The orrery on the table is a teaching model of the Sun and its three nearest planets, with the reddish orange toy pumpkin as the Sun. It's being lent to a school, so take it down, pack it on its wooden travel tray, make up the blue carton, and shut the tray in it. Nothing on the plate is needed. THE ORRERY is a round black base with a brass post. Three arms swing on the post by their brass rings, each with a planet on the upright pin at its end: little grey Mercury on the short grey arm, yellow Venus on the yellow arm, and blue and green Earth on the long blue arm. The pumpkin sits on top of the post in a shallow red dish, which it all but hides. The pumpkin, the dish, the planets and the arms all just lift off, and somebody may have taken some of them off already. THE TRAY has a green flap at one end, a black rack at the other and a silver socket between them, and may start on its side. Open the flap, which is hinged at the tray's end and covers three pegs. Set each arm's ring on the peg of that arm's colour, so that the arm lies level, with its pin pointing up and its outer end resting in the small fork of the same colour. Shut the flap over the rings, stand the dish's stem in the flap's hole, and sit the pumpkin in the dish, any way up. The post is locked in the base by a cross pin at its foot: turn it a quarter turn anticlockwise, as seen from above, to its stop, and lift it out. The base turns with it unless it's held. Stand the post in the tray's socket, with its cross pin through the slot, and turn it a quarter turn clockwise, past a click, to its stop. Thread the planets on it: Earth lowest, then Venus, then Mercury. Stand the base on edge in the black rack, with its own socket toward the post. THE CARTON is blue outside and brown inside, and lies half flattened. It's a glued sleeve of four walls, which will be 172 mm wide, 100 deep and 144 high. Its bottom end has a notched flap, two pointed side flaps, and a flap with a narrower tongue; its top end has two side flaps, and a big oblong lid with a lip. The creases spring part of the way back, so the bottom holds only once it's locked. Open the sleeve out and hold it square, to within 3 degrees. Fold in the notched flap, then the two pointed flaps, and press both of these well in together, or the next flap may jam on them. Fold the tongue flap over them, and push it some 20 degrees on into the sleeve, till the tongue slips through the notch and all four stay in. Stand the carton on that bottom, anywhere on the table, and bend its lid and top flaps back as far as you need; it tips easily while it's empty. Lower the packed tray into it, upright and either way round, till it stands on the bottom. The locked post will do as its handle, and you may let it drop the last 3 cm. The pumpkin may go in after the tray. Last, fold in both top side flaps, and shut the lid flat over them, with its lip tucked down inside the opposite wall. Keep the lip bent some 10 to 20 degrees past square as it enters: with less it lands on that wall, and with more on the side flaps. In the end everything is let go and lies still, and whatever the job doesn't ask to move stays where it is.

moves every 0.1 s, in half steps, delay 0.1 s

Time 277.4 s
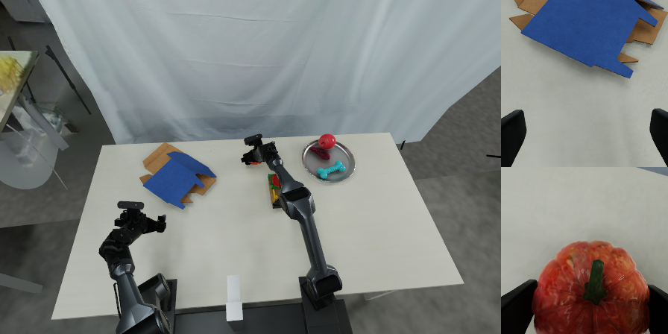C556 R513755434482586548594500535080 L417722343506573568600500491096

R551438442488516499500
R569456424480520498500
R580470411472522495500
R583476405468522495500
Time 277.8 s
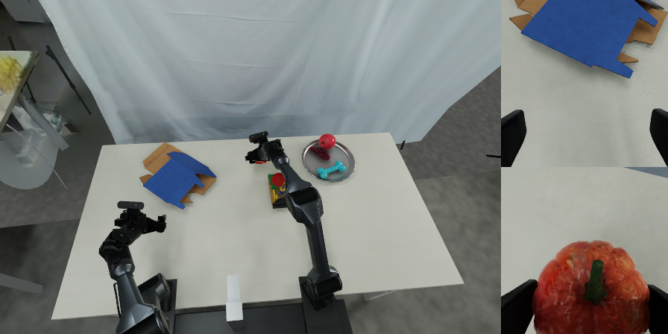C556 R521745423486589543596501528080 L417722343506573568600500491096

R581476403468522495500
R581474401468524493500
R572476410472522493500
R566480418474520494500
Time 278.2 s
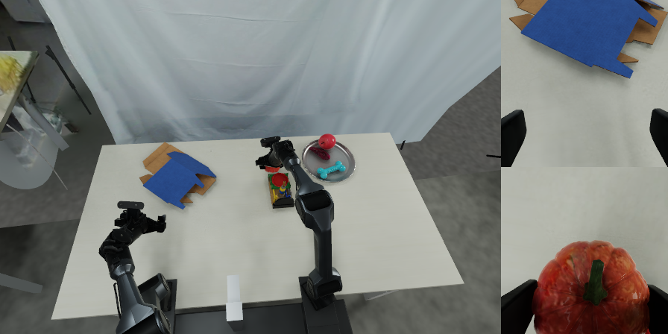C556 R533740409494595530599501517080 L417722343506573568600500491096

R550486436480516496500
R539492451484512499500
R525496470490508499500
R514500481492506499500
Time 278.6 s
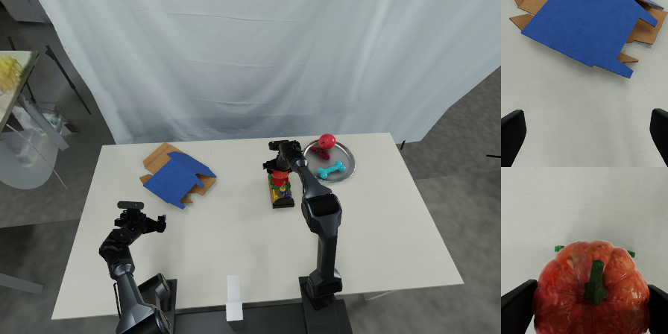C556 R539738401497597523599501512080 L417722343506573568600500491096

R507502489494504499500
R505502490496504500500
R505502492
R505502492
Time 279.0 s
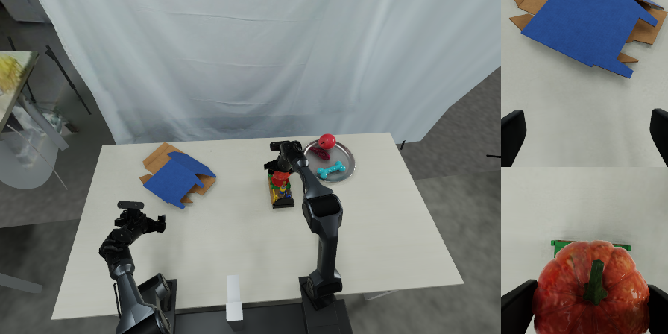C556 R540738401497598522599500511080 L417722343506573568600500491096

R505500492
R505500494
R502500496
hold
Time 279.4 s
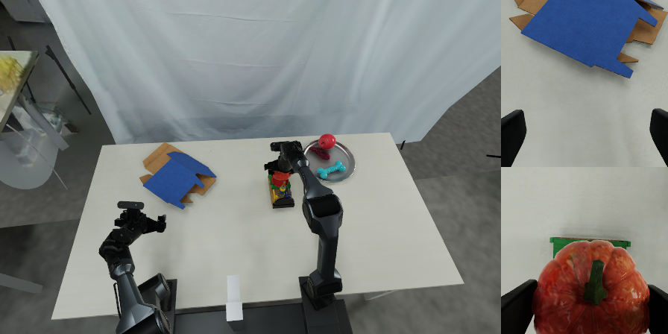C556 R540738400497598521600501510080 L417722343506573568600500491096

hold
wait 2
R500514502
R500524502
R500528504
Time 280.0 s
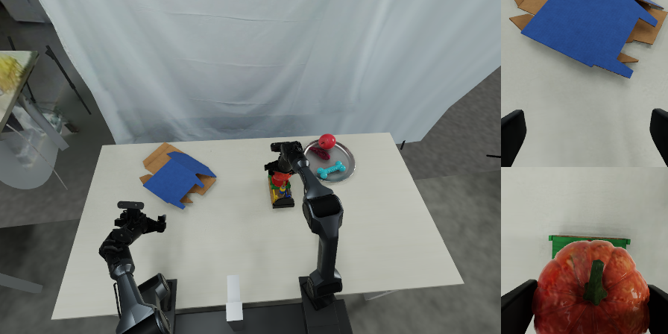C556 R540739399498598520600500510080 L417722343506573568600500491096

R499528506
R499528508
R499528508
R499524506
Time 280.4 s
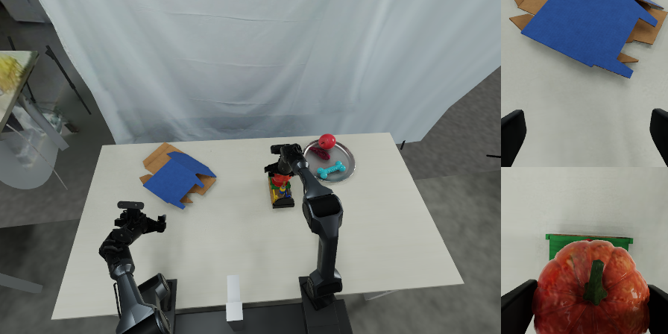C556 R540742399498598521600500510080 L417722343506573568600500491096

R497524506
R497524506
R495524506
R495520506
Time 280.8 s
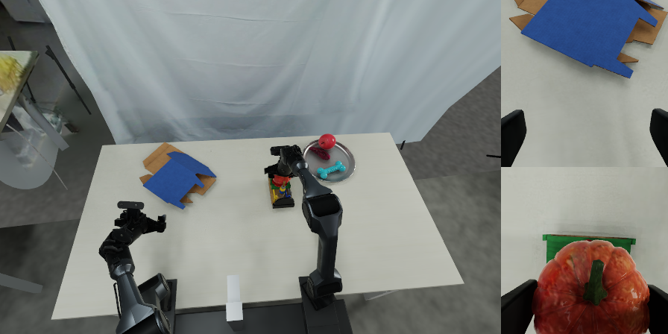C556 R541744399498598521600500509080 L417722343506573568600500491096

R495514506
R495512506500498500517
R495510506500498500517
R495510506500498500510
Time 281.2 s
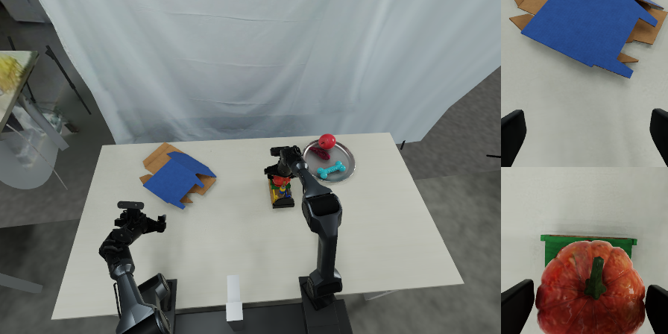C556 R541745399498598520600500509095 L417722343506573568600500491096

R495508506
R495502506
R496498504
R496498504
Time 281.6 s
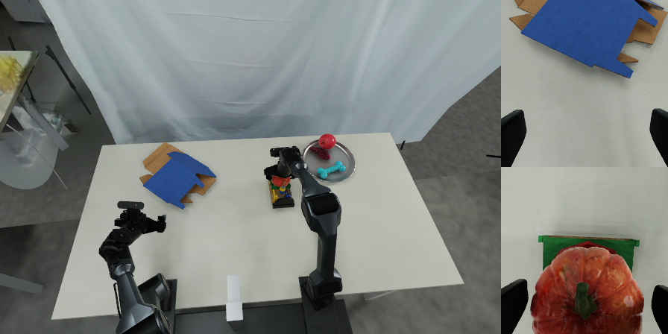C556 R541747399498598520600500509096 L417722343506573568600500491096

R496496502
R496496502
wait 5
R500476498
R500452498502500502500
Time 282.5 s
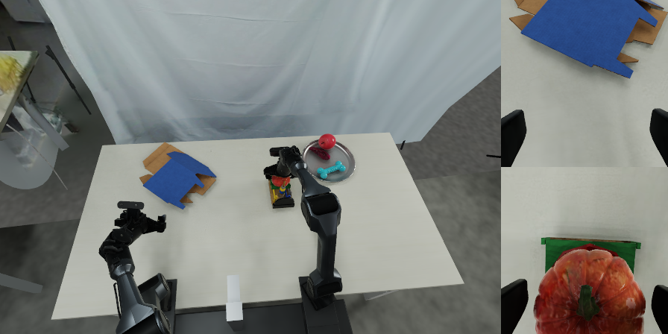C556 R540746400498598521600500510096 L417722343506573568600500491097

R499422492504500502500
R499400486508500503500
R464412481512490505495
R430430478513478507495
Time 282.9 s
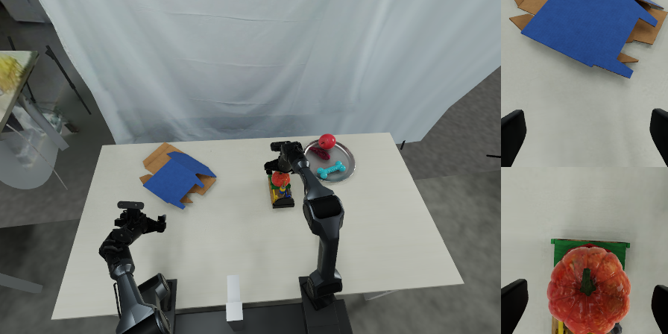C556 R540733400496597526599501510094 L417722343506573568600500491097

R394462476511468509494
R376482477511462509494
R367494480513460509494
R367496482515460511494
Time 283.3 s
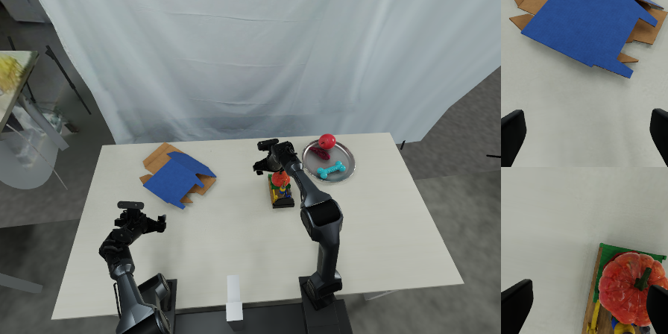C556 R521728396488594531595503530086 L417722343506573568600500491097

R367502484515460511494
R369510482513460509494
R371522484511462509494
R371526486513462509494
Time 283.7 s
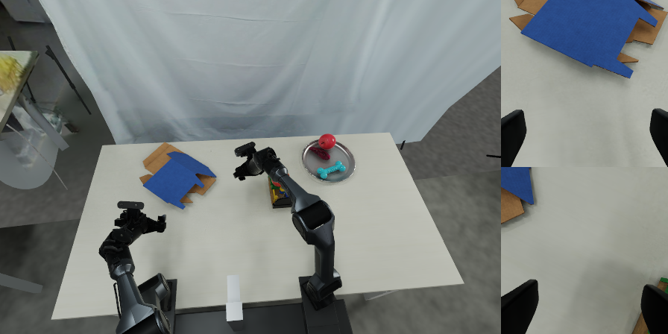C556 R500729393476591533585504552077 L417722343506573568600500491097

R373532486513462509494
R375536489513462509494
R375540487513464511494
R375540487513464511494
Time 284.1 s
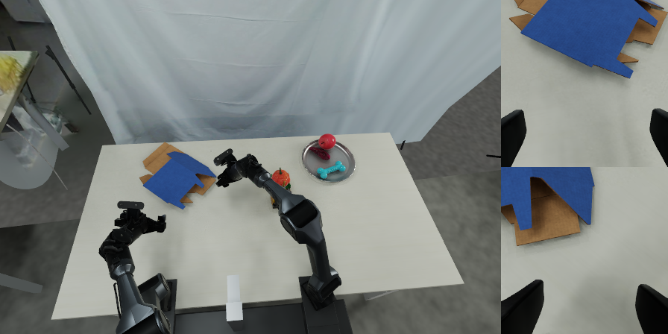C556 R479736391465588533572503570069 L417722343506573568600500491097

R387536488513468509494
R396530491511470509494
R424520493507478507494
R446514497505484507494
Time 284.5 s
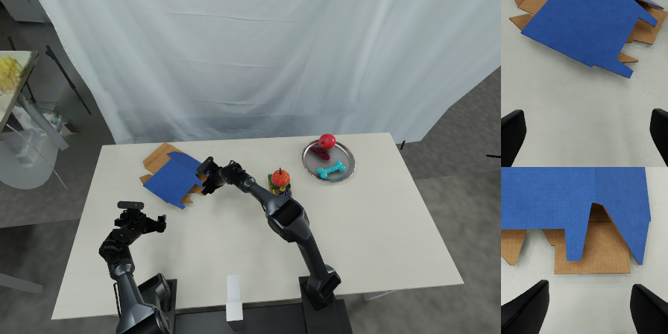C556 R462742389456584531558501582060 L417722343506573568600500491097

R472506499504492504494
R486500501502498504494
R494496501500500504494
R496496502500500504494
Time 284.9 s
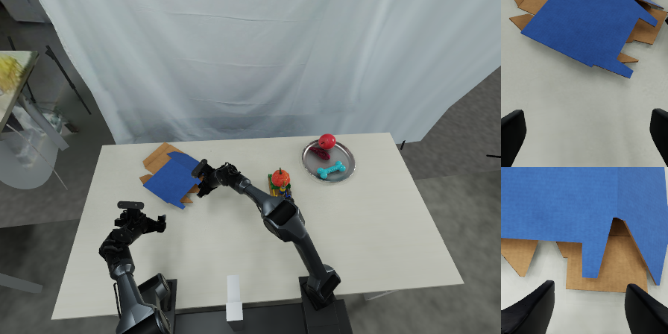C556 R459743389454583530555500584052 L417722343506573568600500491097

R496496502500500504494
R498498502500502502494
R498498502500502502494
R500498502500502502495
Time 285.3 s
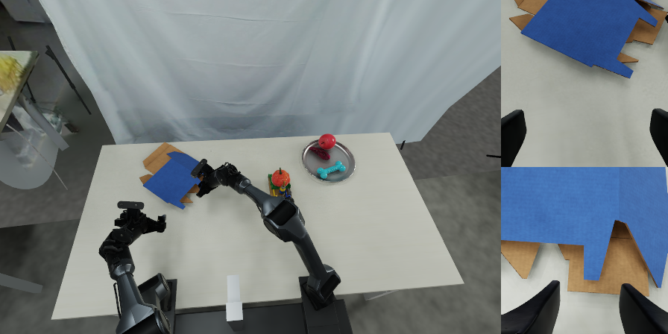C556 R459743389453583530554500584043 L417722343506573568600500491097

hold
hold
hold
hold
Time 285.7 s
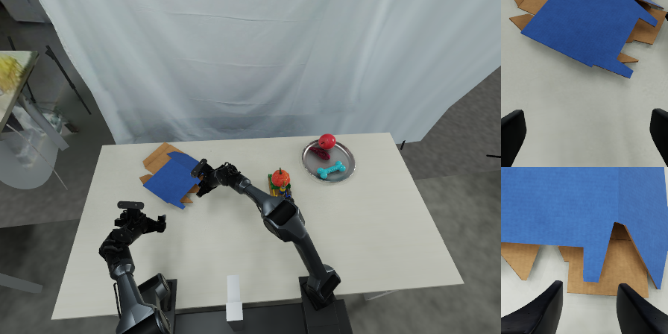C556 R458743389453583530554500584041 L417722343506573568600500491097

R491522509
R484538517500504500500
R484540519
R485540515
R483530512
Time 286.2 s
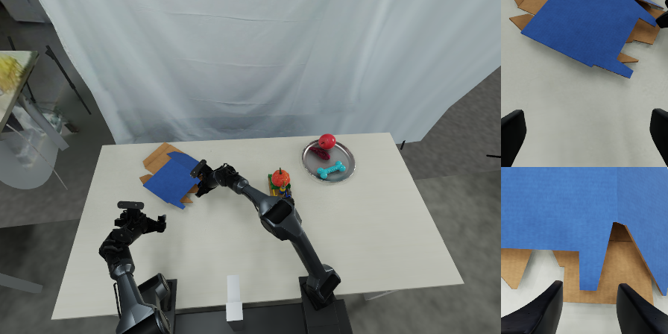C556 R456749391453583530556502583041 L417722343506573568600500491097

R483526510
R485522509
R489514505
R492512503
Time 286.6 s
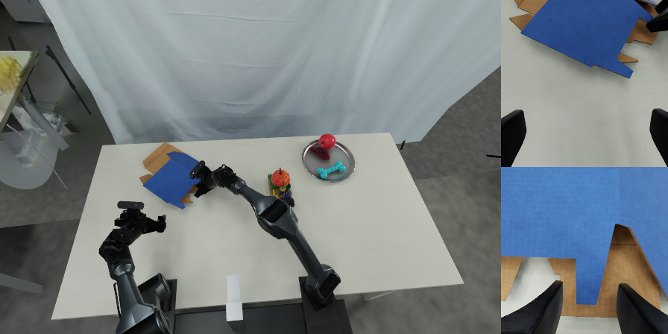C556 R454753393453583531556502582041 L417722343506573568600500491097

R492510503
R489512505
R489516505
R489516505
